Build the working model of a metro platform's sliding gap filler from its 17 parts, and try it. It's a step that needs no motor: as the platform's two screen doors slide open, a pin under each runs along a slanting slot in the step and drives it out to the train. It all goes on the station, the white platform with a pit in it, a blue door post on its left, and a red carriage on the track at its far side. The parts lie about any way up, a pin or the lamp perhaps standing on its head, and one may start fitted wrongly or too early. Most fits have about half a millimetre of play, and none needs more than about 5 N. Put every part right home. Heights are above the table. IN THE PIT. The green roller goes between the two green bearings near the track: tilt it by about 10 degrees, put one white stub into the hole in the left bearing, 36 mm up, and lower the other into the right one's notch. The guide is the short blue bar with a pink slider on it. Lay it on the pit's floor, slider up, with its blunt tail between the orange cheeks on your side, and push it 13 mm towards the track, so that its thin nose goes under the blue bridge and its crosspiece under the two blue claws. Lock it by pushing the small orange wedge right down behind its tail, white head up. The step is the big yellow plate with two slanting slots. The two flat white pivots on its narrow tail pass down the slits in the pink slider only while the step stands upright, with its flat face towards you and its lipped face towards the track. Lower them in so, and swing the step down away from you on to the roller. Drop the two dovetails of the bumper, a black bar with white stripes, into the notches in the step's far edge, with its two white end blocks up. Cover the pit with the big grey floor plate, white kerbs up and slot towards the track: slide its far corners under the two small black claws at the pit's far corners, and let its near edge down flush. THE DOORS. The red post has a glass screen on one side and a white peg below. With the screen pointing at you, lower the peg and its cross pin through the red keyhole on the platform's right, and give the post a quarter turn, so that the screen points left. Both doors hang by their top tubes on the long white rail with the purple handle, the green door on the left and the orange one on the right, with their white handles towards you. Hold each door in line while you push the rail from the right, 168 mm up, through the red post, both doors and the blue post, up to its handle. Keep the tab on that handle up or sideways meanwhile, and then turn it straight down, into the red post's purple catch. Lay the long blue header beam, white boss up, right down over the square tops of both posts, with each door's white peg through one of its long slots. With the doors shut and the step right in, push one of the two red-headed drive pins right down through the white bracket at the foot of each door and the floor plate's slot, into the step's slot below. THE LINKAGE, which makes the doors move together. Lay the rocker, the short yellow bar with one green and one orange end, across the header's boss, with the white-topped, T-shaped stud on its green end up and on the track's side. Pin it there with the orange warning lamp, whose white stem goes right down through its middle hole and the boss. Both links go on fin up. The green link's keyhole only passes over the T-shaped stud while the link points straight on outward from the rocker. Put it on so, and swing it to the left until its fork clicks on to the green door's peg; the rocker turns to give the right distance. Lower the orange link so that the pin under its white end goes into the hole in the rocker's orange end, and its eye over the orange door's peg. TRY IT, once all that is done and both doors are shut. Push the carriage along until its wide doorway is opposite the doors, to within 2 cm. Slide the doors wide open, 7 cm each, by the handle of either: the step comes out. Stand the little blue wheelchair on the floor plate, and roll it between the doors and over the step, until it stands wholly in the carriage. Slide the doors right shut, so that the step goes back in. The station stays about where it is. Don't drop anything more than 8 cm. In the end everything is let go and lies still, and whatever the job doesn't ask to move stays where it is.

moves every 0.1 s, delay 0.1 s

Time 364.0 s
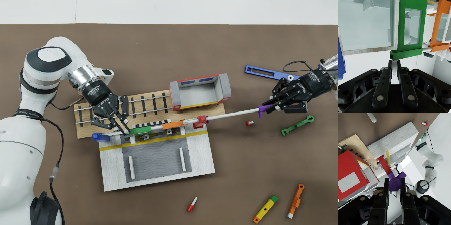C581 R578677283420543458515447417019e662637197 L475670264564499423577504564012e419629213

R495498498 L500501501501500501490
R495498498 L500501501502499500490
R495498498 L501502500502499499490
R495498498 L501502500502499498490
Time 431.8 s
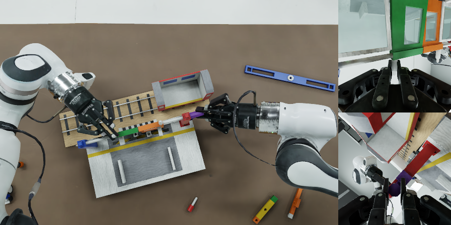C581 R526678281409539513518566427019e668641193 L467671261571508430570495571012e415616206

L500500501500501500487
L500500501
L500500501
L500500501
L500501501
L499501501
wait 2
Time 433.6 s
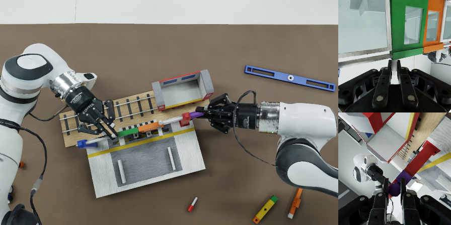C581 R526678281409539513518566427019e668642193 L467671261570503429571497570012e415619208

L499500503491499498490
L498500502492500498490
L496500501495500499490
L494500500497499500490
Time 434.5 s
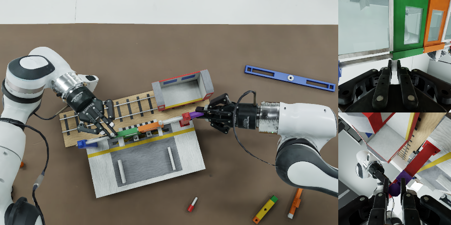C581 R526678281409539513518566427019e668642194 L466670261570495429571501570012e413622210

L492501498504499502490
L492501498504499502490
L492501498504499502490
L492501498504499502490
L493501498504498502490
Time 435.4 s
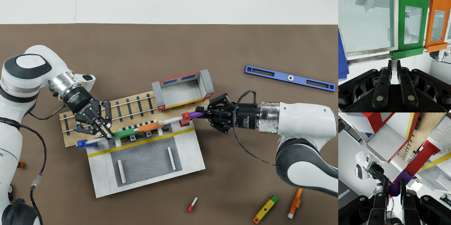C581 R526678281409539513518566427019e668642194 L464670261569498428572500569012e413621210

hold
L500501501500499500490
hold
L500501501500500500514
L500501501500500500513
L500501501500500500513
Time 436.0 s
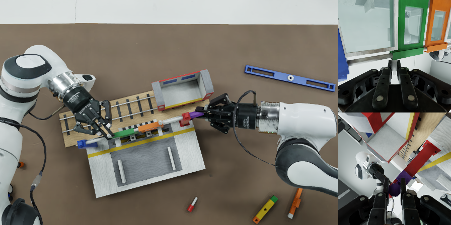C581 R526678281409539513517566427019e668642194 L463671261569498428572499569016e413621210

L501500500499500500506
L504498499
L505498498
L505498498
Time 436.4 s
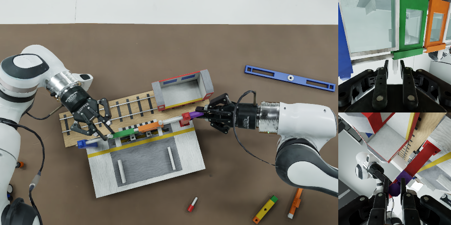C581 R526678281409539513517566427019e668642194 L462671261570499428572500570026e413621210

L505498498
L503499499
L502499500
hold
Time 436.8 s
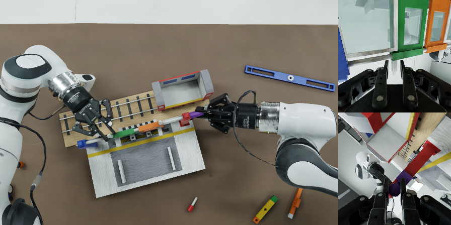C581 R526678281409538513517566427019e668642194 L464671261569498428572499569026e413621210

hold
L500498501
L500498501
L500498501
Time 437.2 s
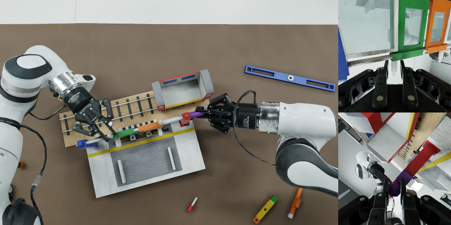C581 R526678281409538513517566427019e668642194 L464671261569498428572500569026e413622210

L500498501
L500498501
L500498501
L500498501
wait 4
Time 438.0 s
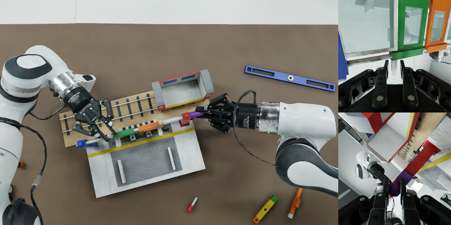C581 R526678281409538513517566427019e668642194 L464671261569498428572500569026e413622210

L493499507
L487498514
L477487521501500501500
L470478526502500502500
L465480517509501508500
L464486506516501514500
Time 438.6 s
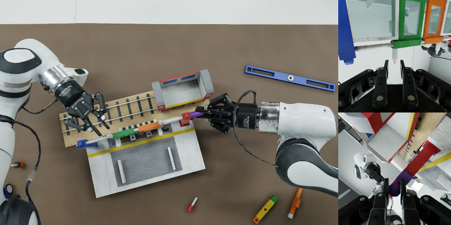C581 R526678281409538513517566427019e668642194 L457665266570500429571500570026e410622210

L462493492522502521500
L461494481527502525500
R504500500 L461493475531501527500
R508500499 L462491470532500527500
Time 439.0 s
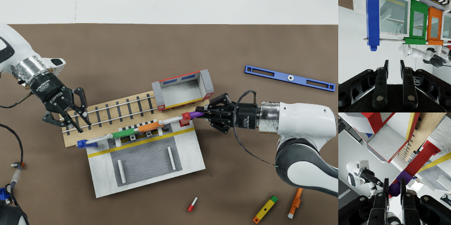C581 R526678281409538513517566427019e668642194 L446664266566526430572502569026e408616206

R512500498500501499490 L461491465532500526500
R516500498500502499490 L460493462531501525500
R519500497 L459496459530501524500
R523500496500503499490 L459499458530502524500
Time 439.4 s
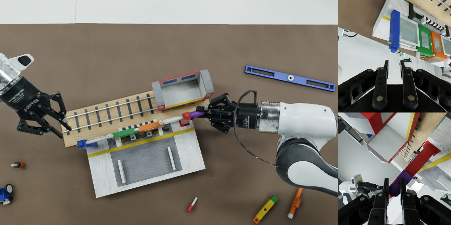C581 R526678281409538513517566427019e668642193 L434660262552564444571503570026e411597187

R525500495500503499490 L459500458530503524500
R527500495500504499490 L459500458530503524500
R530500495500504499490 L461499458529503524500
R532500495500504499490 L462499459529503524500
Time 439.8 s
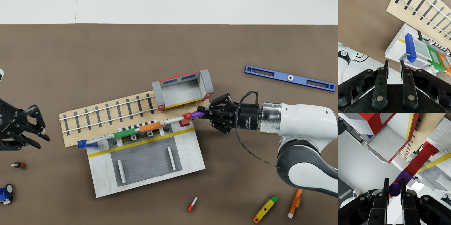C581 R527678281409538514516566427019e669642193 L420658256530589466571503571026e405584161

R535500495500505498490 L467500463527504521500
R537500494500505498490 L471502467525504519500
R539500494500505498490 L477504473520504515500
R539500494500505498490 L480506478515504512500
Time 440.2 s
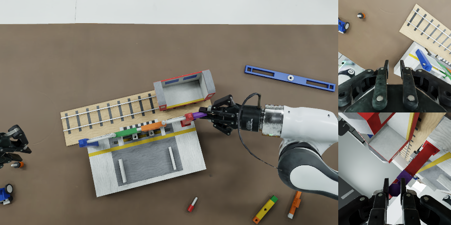C581 R529678280408537516514566427019e670642191 L410655248510599489570501571026e396581137

R539500494500505497490 L486507485510504508500
R538500493500504497490 L490507491507504506500
R538500493500504497490 L493507495505503505500
R537501493500504497490 L493506496504503504500
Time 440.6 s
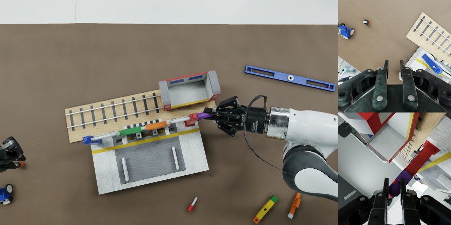C581 R533678280409536519511566426019e673642188 L408655244504600497570499571026e392582127

R534500493500504497490 L494505496503503504500
R532500494500504497490 L493505496503503504500
R531500495500503497490 L495504496503503503500
R529500495500503496490 L497502496502503502500
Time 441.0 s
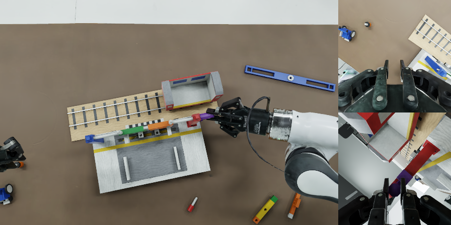C581 R534678279409536520510567426019e673642187 L407657244501600498571500570026e392583127

R529500495500503496490 L498500496
R529500495500503496490 L499499498
R529500495500503496490
R529500495500503496490
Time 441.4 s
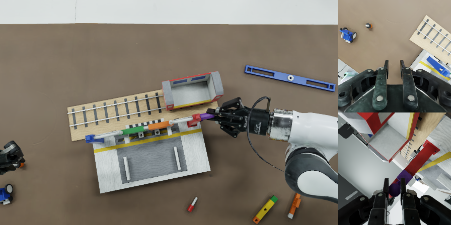C581 R534678279409536520510567426019e674642187 L406657243500600500572500569026e392583124

R528500495500503496490 L499501502
R528500495500503496490 L500501502
R528500495500503496490 L500501502
R528500495500503496490 L500501502
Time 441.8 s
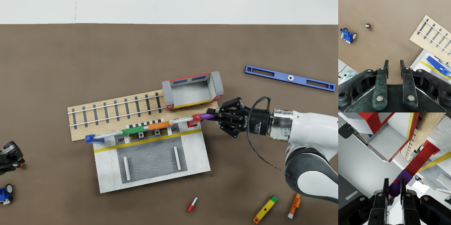C581 R534678279409536520510567426019e674642187 L406657243500600500573500569026e392583124

R528500495500503496490 L500501502
R528500495500503496490 L500501502
R528500495500503496490 L500501502
R528500495500503496490 L500501502
R528500495500503496490 L500501502
R500500500500500500490 L500500500
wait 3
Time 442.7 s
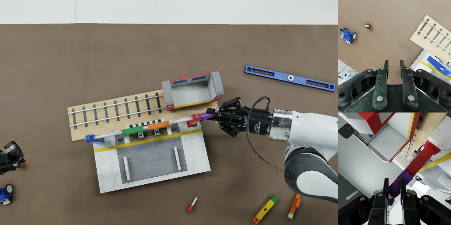C581 R534678280409536520510567426019e673642187 L406657243500600499573500569026e392583124

R503500498
R503500497
R503500497
R503500497 L506509503501494497474
R503500497 L511520505501487493474
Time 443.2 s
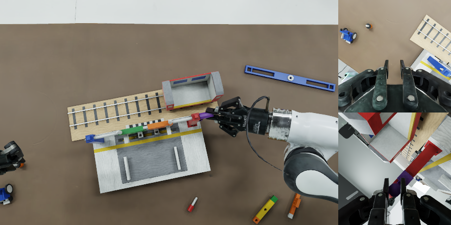C581 R533678280409535520509567426019e673642187 L406657243500600500573500569025e392583125

R503500497 L523540510501476487475
R503500497 L532557512500467482491
R503500497 L537568513498461479500
R503500497 L538573513495458477500
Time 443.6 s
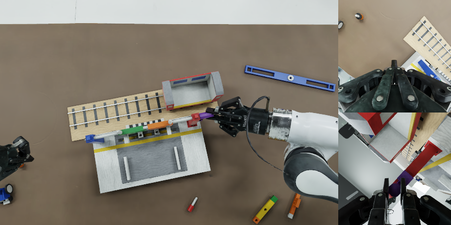C581 R533678280409535520509567426019e673642187 L412666247511599503556491582000e393582127

R502500497 L538572513493457476500
R502500497 L537571513491457476500
R502500497 L536567513489459477500
R502500497 L535565513487461478500
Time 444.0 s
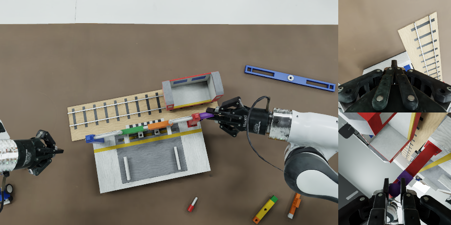C581 R534678280409535520510567426019e673642187 L423687251534594507516487598000e396581136

R501500498 L533559512489470483500
L530554511490477488500
L525543508494486493500
L521534506497493496500
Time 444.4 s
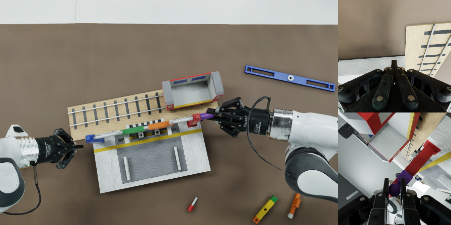C581 R534678279409535520510567426019e674642187 L432707255548587509483499599000e402581151

L514519505499496498500
L509507505
L507499505
L507496505
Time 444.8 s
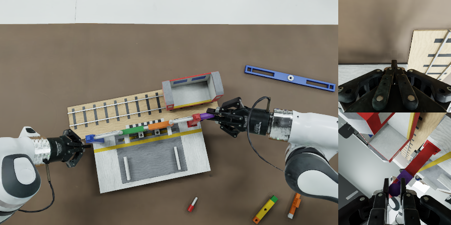C581 R534678279409535520510567426019e674642187 L434713255547588509481500598000e406582157

L507496505
L506497503
L504498502
hold
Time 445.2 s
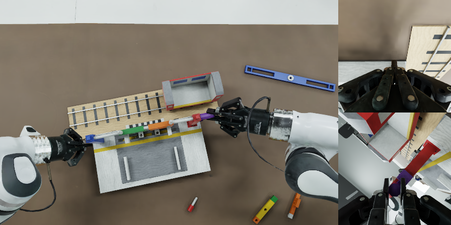C581 R534678279409536520510567426019e674642187 L436712256549587510480500598000e406582157

hold
hold
hold
hold
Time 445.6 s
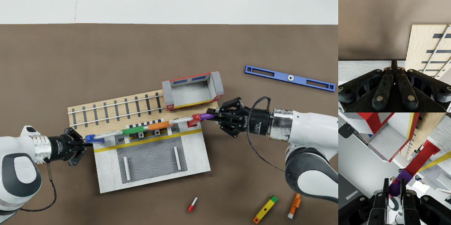C581 R534678279409536520510567426019e674642187 L436711256549587510480500598000e406582157

hold
R501500499 L503501500
R502500498 L506501501
R502500498 L509501502
R502500499 L511501503
R502500499 L511501503
R502500499 L511502503
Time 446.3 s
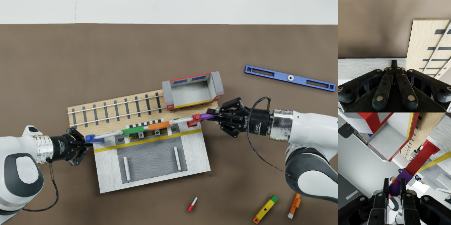C581 R534678279409536520510567426019e674642187 L438711256549586511480499598000e406582157

R505500498 L513502504
R507500498 L516501504499501500500
R509500498 L519501505
R510500498 L521501505
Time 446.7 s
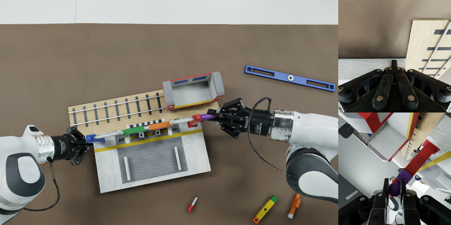C581 R535678279409536520510566426019e674642186 L438711257549587511480499598000e406582157

R510500498500501500490 L522501504
R510500499 L523501504498502500500
R510500499500502500490 L523501504
R510500500 L523501503
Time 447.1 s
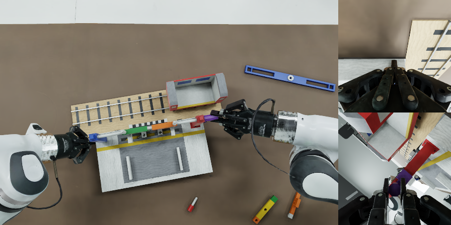C581 R537678278409536520510566426019e676642184 L440712258549587511481498598000e407583158

R509500500 L523500503
R509500500500502500490 L522500502498501499500
R509500501 L522500502
R509500501 L522500501498502499500
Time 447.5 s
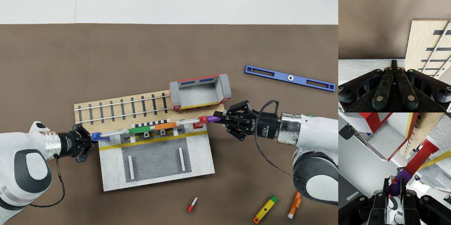C581 R540678277409536521509566426019e677642181 L442712259548587510482498598000e409583159

R510500501500503500490 L522500501498502499500
R510500501 L522500501498502499500
R508500502 L521500501498502499500
R506500503 L519500500497501499500
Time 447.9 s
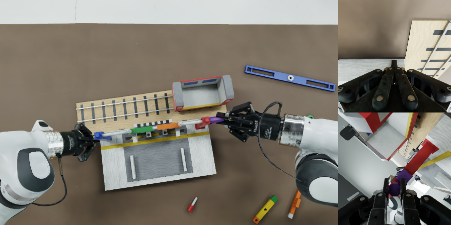C581 R541678276409536522508566425019e678642180 L444712260548587510483498599000e409583160

R504500504 L517500499497501499500
R503500504 L516500499497501499500
R502500504 L516500498497501498500
R502500504 L516500498497501498500
R502500504 L515500498
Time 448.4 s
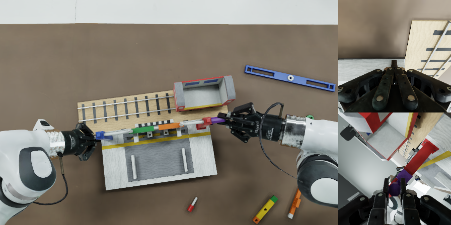C581 R542678276409536522508566425019e678642179 L445712260548587510484498599000e410583161

R501500504 L515500498
R501500504 L514499498
R501500504 L514499498
R501500504 L514499498
R501500504 L514499498
R501500504 L514499498
R500500504 L514499497
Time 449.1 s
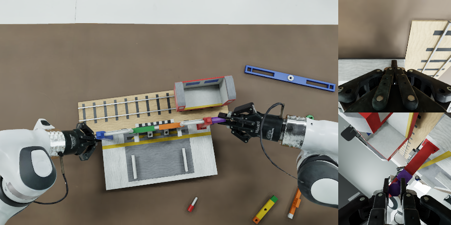C581 R543678276409536522508566425019e679642179 L445712260548587509484498599000e410583161

R500500504 L514499497
R500500503 L514499497
R500500503 L514500497
R500500503 L513500497
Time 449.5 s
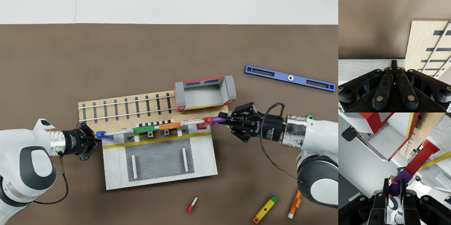C581 R543678277410536523507566426019e678641179 L445712260549587509484498599000e410583161

R500500503 L513500497
R500500502 L513500497
R499500502 L513500497
R499500502 L513500497
R499500502 L512500497
L512500497
L512500497
L512500497
L512500497
L512500497
L511500497
L511500497
L511500497
L511500497
L511500497
L511500497
L511500497
L511500497
L511500497
L511500497
L511500497
L511500497
L511500497
L511500497
L511500497
R501500499 L501499497499500500500
R502500498 L490498498
R501500498 L482484498
R499500498 L473470497
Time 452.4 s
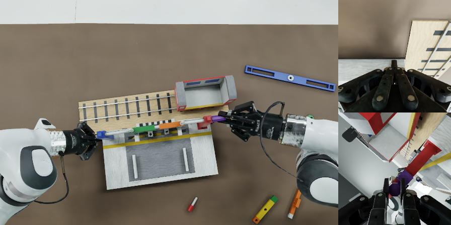C581 R543678277410536524507566425019e678641179 L446712260549587509484499599000e410583161

R497500498 L461451492501504505500
R495500497 L451435486503508509500
R495500497 L445424477505512514500
R495500498 L444421470506516517500
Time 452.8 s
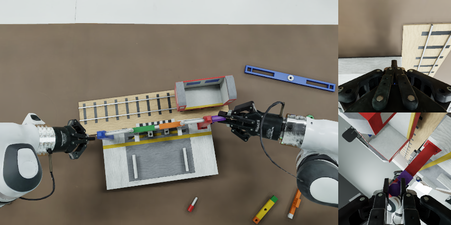C581 R543678277410536523507566425019e678641179 L436699260542591505493498600000e404582153

R495500498 L443423466506518520500
R495500498 L444426466505519522500
R495500498 L445431467504519523500
R495500498 L444434470502519523500
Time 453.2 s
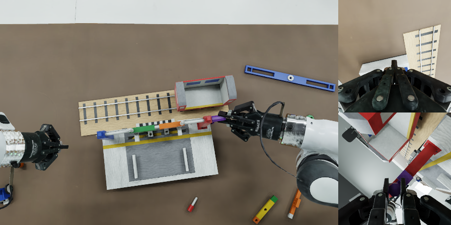C581 R543678277410536523507566425019e678641179 L425679253527596503512494599000e397581137

R496500498 L448442474501517521500
R496500498 L451449478501516520500
R496500497 L458463483501513516500
R496500498 L464473486501510513500
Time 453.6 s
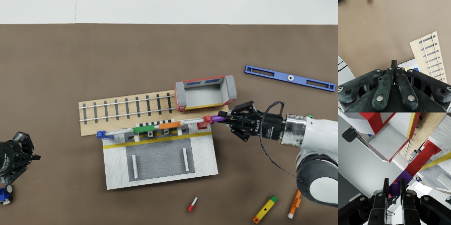C581 R543678277410536523507566425019e678641179 L414662246509600500530498595000e395582128

R497500498 L471485489501506509500
R497500498 L476493492501504506500
R497500498 L479497493501502505500
R497500498 L480498493501502504500
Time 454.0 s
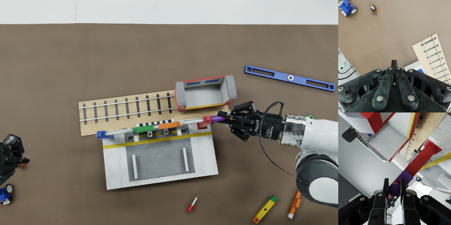C581 R542678277410536523507566425019e678641180 L411657245504600499535500594000e395582127

R497500498 L480498493501501504500
R497500498 L480498493501501504500
R497500498 L484497494501501503500
R497500498 L490498494
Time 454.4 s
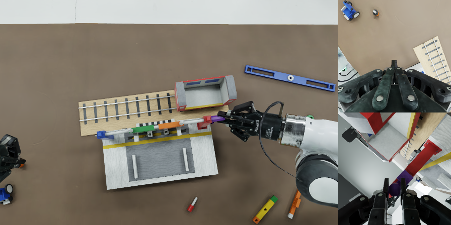C581 R542678277410536523507566425019e678641180 L408657245501600499536501593000e396582126

R497500498 L496499495
R497500498 L499502496
R497500498 L501504497
R497500498 L501504499
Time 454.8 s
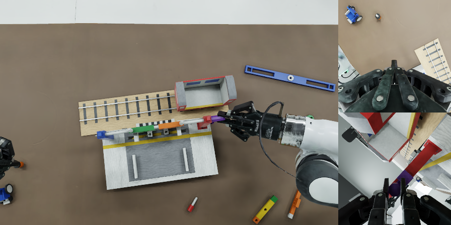C581 R542678277410536523507566425019e678641180 L406656243500600500537500593000e395582124

R497500498 L501503501
R497500498 L501501502
R497500498 L500500503
R497500497 L500500503
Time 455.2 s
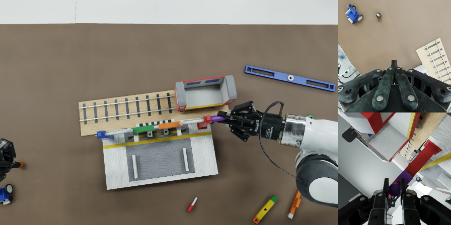C581 R542678277410536524507566425019e678641180 L406657243500600499537501593000e395583124

R497500497 L500500503
R497500497 L500500502
R497500497
R497500497
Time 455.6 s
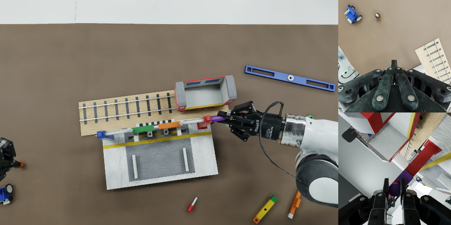C581 R542678277410536524507566425019e678641180 L406656243500600500537500593000e395583124

R497500497
R499500496
R500500495500499499490
R500500495500499499517
R500500495500499499517
R500500495500499500517
R500501495499499499509
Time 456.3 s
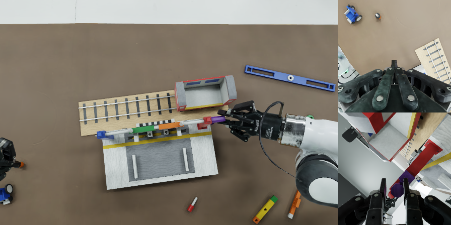C581 R542677278410536524507566426032e678641180 L406656243500600500537500593000e395583124

R503503495
R504504496
R504503496
R504503496
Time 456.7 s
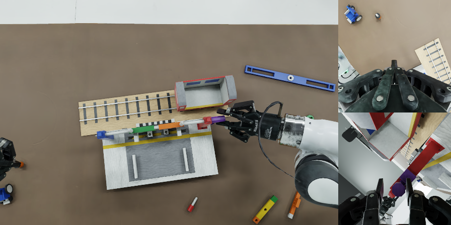C581 R541677277410536524507566425036e677640180 L406656243500600500537500593000e395583124

R504502496
R504502496
R503501497
R502500497
